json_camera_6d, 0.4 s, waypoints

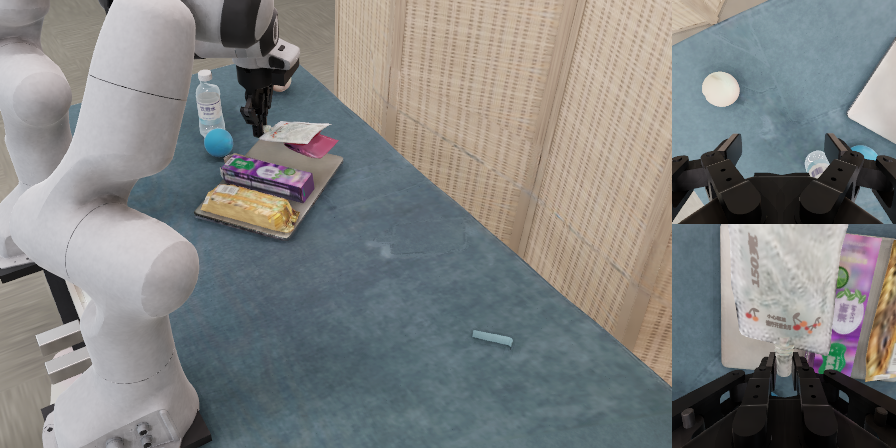R -161 -207 1455, 0 77 64, -28 62 -74, 15. L -173 -422 1594, 0 77 64, 12 63 -77, 80. Camera 890, 0 -77 -64
{"right": {"position": [-0.161, -0.207, 1.455], "rotation": [0.959, 0.184, -0.214, -0.283, 0.616, -0.735], "gripper": 0.015}, "left": {"position": [-0.173, -0.422, 1.594], "rotation": [0.993, -0.074, 0.092, 0.118, 0.632, -0.766], "gripper": 0.080}}

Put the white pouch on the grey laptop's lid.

{"right": {"position": [-0.170, -0.218, 1.510], "rotation": [0.927, 0.238, -0.289, -0.374, 0.591, -0.714], "gripper": 0.000}, "left": {"position": [-0.173, -0.422, 1.594], "rotation": [0.993, -0.074, 0.090, 0.117, 0.631, -0.767], "gripper": 0.080}}
